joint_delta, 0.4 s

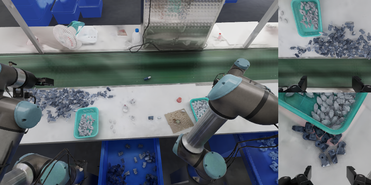R joints 49 -73 108 -125 -90 15, 499 -639 85, 0 1 -100, 82 57 0, 71. L joints 72 -125 111 -104 -82 -15, 381 440 428, 48 -1 -88, 2 100 -1, 87. Camera -93 -2 1047, 54 -4 -84, -5 -100 1

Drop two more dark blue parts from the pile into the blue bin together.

R501526525449500497499 L500500500500500500501
